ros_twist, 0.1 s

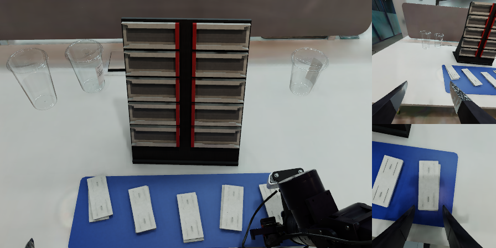R 323 -184 25, 47 6 -88, 15 -99 1, 52. L 240 309 126, 97 2 -23, 4 -100 5, 88. Camera 8 10 708, 64 0 -77, -1 -100 -1

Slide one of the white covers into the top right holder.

right_twist: {linear: {x: 0.000, y: 0.002, z: -0.015}, angular: {x: 0.00, y: 0.00, z: 0.00}}
right_gripper: {position: 0.052}
left_twist: {linear: {x: 0.000, y: 0.000, z: 0.000}, angular: {x: 0.00, y: 0.00, z: 0.00}}
left_gripper: {position: 0.088}
